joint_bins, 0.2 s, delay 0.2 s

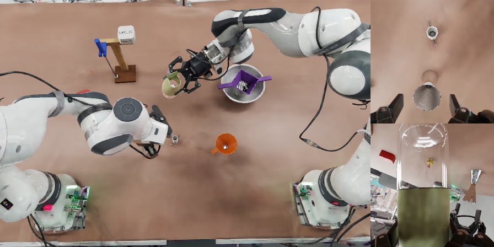R joints 18 37 24 -103 73 116 24, 373 66 202, -51 82 -27, -75 -57 -34, 68. L joints -42 -9 -28 -154 -8 146 -3, 155 155 140, 0 0 -100, -86 -51 0, 68. Camera -82 9 1055, 33 0 -94, -1 -100 -1

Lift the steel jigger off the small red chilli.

134 133 128 134 128 130 145 84 128 129 128 126 128 131 128 204
